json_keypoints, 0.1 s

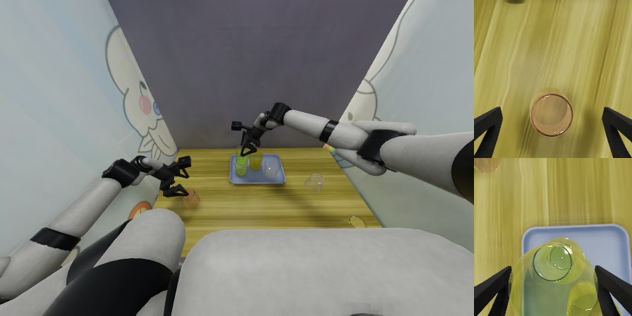R 554 38 180, -7 53 -85, 99 -3 -10, 71. L 390 277 139, 6 -51 -86, -97 -23 7, 89. Base. Camera 67 57 626, 70 1 -72, -1 -100 -2
{"right": {"points": [562.1, -26.0, 281.5, 509.2, 39.0, 184.5, 599.2, 36.2, 175.7]}, "left": {"points": [383.0, 338.5, 242.3, 337.3, 264.7, 143.1, 443.5, 289.9, 135.7]}, "base": [0.0, 0.0, 0.000]}

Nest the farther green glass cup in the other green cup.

{"right": {"points": [556.3, -4.1, 284.2, 526.6, 48.1, 177.3, 577.1, 49.1, 175.7]}, "left": {"points": [365.4, 334.6, 219.1, 318.0, 270.8, 113.7, 425.7, 292.6, 109.5]}, "base": [0.0, 0.0, 0.001]}
